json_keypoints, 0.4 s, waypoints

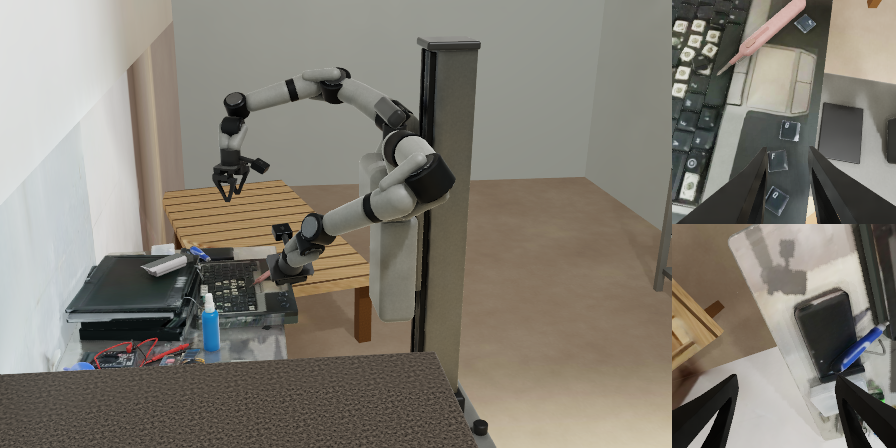R 428 -294 177, 0 0 -100, 42 91 0, 67. L 317 103 78, 12 -64 -76, -98 -19 1, 29. Base. Camera 454 1825 855, -14 -93 -34, -99 15 0
{"right": {"points": [427.7, -293.8, 297.5, 409.4, -333.7, 177.5, 445.8, -254.2, 177.4]}, "left": {"points": [303.5, 180.6, 168.9, 293.4, 98.7, 78.4, 341.5, 107.9, 78.0]}, "base": [0.0, 0.0, 0.000]}

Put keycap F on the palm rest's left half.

{"right": {"points": [428.7, -294.1, 298.2, 410.2, -334.0, 178.1, 446.8, -253.7, 178.3]}, "left": {"points": [314.2, 155.3, 208.3, 279.0, 90.8, 108.4, 341.6, 87.7, 108.0]}, "base": [0.0, 0.0, 0.001]}
